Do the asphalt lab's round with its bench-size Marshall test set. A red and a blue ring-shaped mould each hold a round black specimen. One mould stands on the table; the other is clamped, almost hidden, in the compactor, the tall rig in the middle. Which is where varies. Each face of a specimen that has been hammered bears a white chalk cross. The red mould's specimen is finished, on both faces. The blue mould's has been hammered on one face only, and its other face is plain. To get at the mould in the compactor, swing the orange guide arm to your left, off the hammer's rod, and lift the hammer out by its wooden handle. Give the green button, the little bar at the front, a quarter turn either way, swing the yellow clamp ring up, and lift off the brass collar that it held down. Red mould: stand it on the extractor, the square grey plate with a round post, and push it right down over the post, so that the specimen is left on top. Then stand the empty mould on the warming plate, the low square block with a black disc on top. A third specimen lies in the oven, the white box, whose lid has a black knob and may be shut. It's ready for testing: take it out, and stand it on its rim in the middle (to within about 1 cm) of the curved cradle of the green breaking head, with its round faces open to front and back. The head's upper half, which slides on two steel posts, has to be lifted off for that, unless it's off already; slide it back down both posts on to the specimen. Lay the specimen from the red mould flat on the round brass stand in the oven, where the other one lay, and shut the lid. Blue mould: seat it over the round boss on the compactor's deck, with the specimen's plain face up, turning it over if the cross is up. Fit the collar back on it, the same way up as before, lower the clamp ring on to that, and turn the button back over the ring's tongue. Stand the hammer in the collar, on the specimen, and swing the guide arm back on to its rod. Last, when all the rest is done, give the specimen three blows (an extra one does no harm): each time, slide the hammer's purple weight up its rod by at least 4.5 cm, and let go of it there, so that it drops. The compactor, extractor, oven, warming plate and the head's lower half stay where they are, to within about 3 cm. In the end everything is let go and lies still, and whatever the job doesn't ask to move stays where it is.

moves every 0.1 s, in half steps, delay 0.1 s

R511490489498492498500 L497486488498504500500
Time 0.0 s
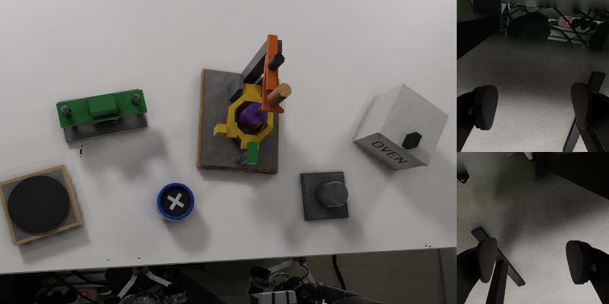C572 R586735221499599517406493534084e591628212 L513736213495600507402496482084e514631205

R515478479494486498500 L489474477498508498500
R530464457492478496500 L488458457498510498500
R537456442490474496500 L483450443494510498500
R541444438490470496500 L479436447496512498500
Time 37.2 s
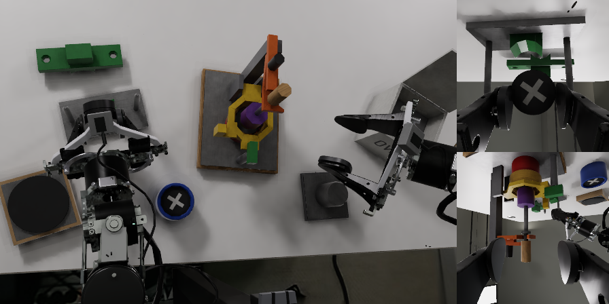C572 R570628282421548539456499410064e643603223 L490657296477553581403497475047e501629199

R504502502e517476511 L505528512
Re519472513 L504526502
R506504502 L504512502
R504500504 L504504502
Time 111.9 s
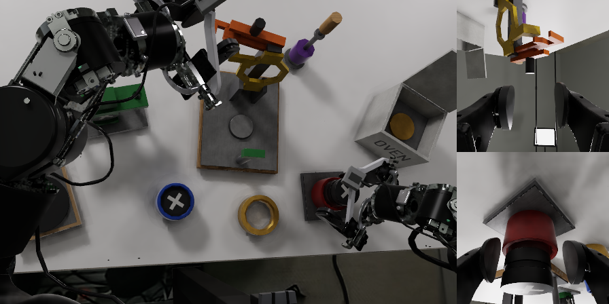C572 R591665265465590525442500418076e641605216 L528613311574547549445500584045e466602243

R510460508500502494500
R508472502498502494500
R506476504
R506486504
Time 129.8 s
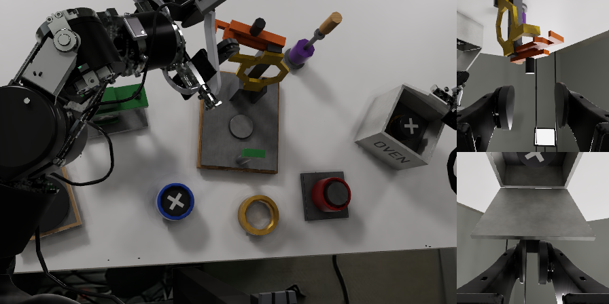C572 R632630305542555572413502549014e635610219 L528613311574547549445500584045e466602243

R469568440535500484500e390564372
R473572447524502491500
R478572453514502495500
R484570463510500494500e417522444
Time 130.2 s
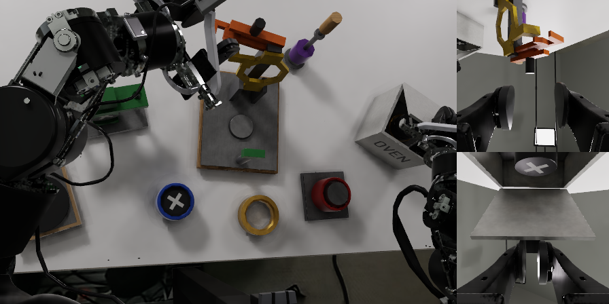C572 R629635298548525584413501549014e619619201 L528613311574547549445500584045e466602243

R486572465510502494500e412522456
R489570469510504498500
R491560478512502495500
R495550484508502498500
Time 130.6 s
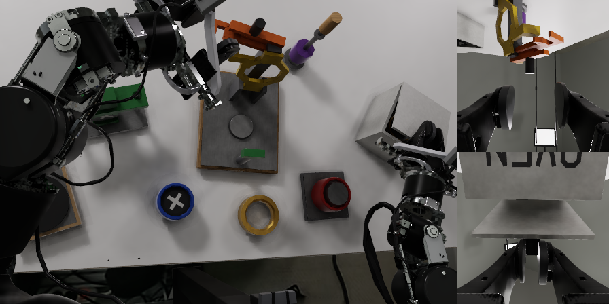C572 R627642294548508587412501548014e608622195 L528613311574547549445500584045e466602243

R496540490506504500500
R498520496
R498516498
R500512498496500504500
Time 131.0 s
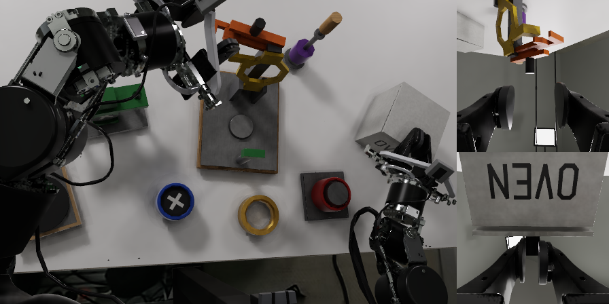C572 R626646293549504587413500549014e605623195 L528613311574547549445500584045e466602243

R500512498496500504500
R500512498496500504500
R500512498496500504500
R500512498496500504500
R500512498
R500510498
R500508498
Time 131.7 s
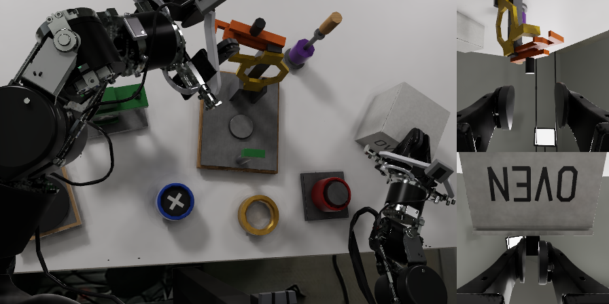C572 R626647293549505587413500549014e605623195 L528613311574547549445500584045e466602243

R500508498
R500508498
R500508498
R500508498
R500506498
R500506498
R500506498
R500506498
R500506498
R500506498
R500506498
R500506498
R500506498
R500506498498502502522
R500506498498502502522
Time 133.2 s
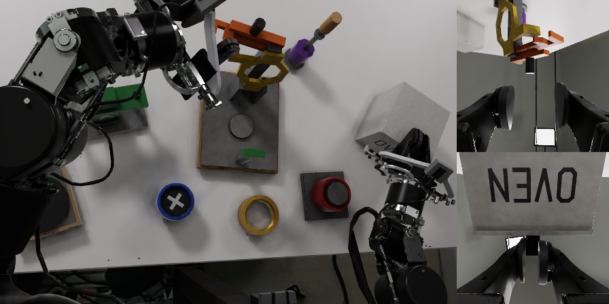C572 R626648293549508587413499549021e605623195 L528613311574547549445500584045e466602243

R500494500502500498515
R502490502
R502490502
R502490500
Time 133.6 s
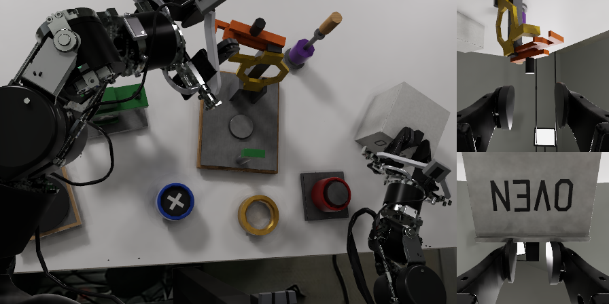C572 R626649293549509587413499549035e604623194 L528613311574547549445500584045e466602243

R502490500
R489476481504500494500 L525514485500502500534
R478462461506498494500 L550528470498504502534
R480464461488482499500 L585550442494510504522
R491476472468468504500 L604566427492512506500
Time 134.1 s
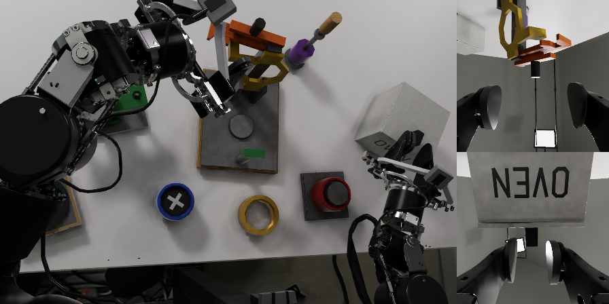C572 R622647288545514588411499546035e608620191 L535617308572549549445498583078e469606242

R505472488458454502500 L616572418492512506500
R514470499454450502500 L618570414494512504500
R518468507462454500500 L623566410494514500500
R517466513472462499500 L621564408494514498500
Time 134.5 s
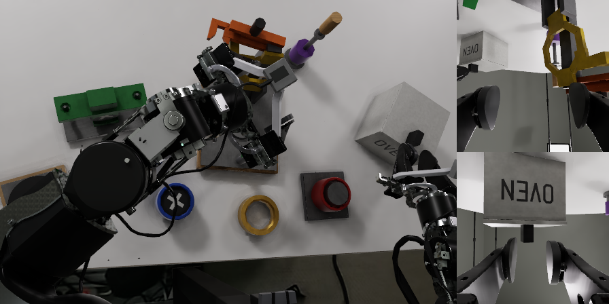C572 R622645286514546587401501516035e625610189 L555631294572554544450497586079e478615240

R515476511482476497509 L619566408496512496500
R513482511492486496509 L617568408496512496500
R508486508496490498506e517488513 L615570405494512494500
R506488506496492498500 L611572409496510492500
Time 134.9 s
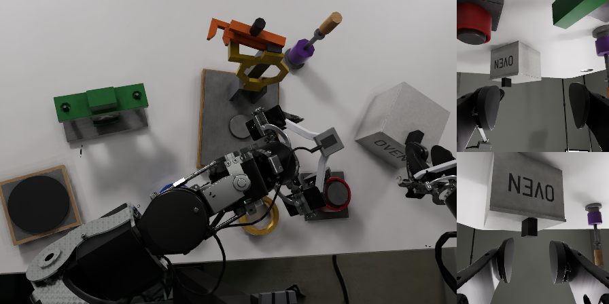C572 R623644286502557582400501502044e635604193 L576643278575553539456497590079e491625234

R508488508 L594570418498512490500
R506488508 L578566428499512488500
R504490506 L550550454500508490500
R504490506 L532536470498504492500
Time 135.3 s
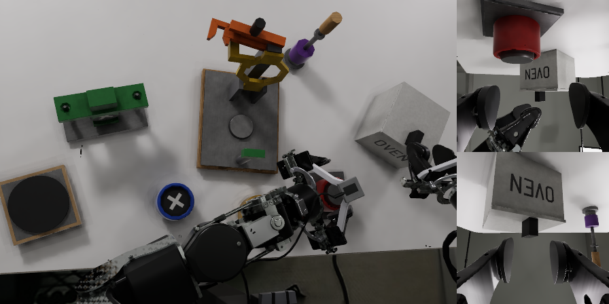C572 R623644286501559581400501501044e636604194 L590656266581547535461499592079e500629228

R504490506 L519522487
R504490506 L512518491500500496500
R504490506 L508508494
R502490506 L506504492
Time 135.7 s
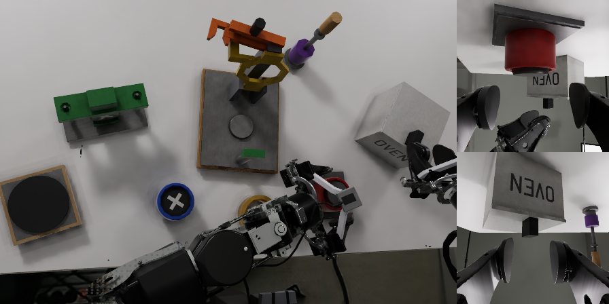C572 R624643287501559581400501501044e636604194 L592659265582545535461499592079e502630227

R502492504 L504500494
R502496504 L504498494
R502494504 L504500494
R500494504 L504500494
R500494504 L504500494
R500496502 L504500494
R500496504 L504500494
R500496504 L504500496
R500496502 L504498496
R500496502
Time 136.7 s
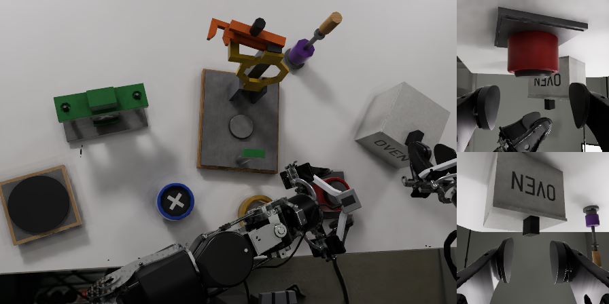C572 R624643287501558581400502501044e637603194 L592659265583544535462500592079e503630227

R500496502
R500496504 L514516507
R500496504 L525530513502500500500
R500496502 L522534507
R500496502 L512526501500500500500
R500496504 L504522498
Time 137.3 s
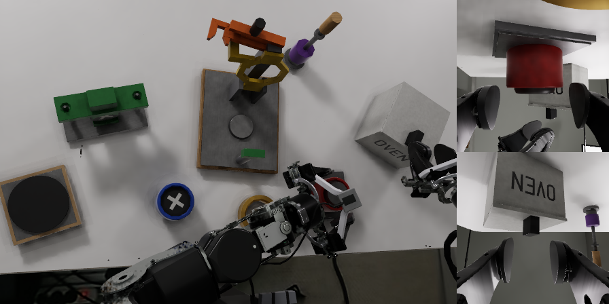C572 R624643287501558581400502501044e637603194 L596665265583544535461499592079e506631227

R500496504 L500520500
R500496502 L502510500500502500466
R500496502 L502504500500502500466
R500496502 L502498500500500500478
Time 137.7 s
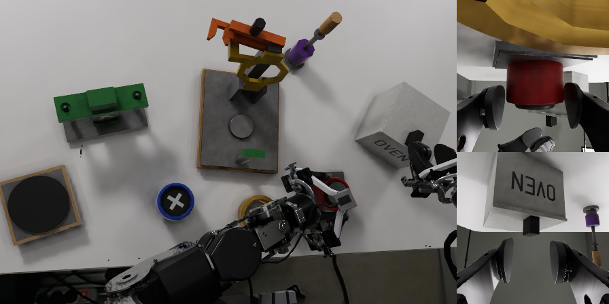C572 R624643287501558581400502501044e637604194 L595667266582545535461499592062e507631227

R500496504 L502498498500502500484
R500496504 L502498500500502498484
R500496502 L502500498500502500484e504502492
Le504502492
L504498496
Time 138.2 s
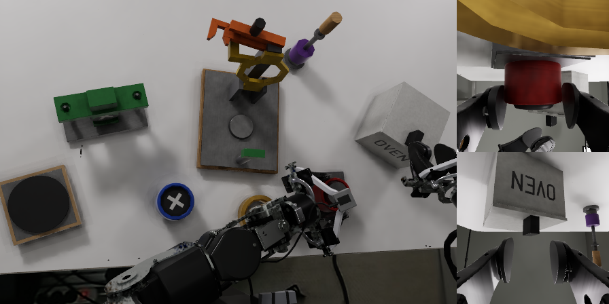C572 R624643287501558581400502501044e637603194 L595667266582545535461499592062e507631227

R500496502 L508478500500500496490
R500496502 L510458502500500492490
L508434502500500492490
L508412504502500492490
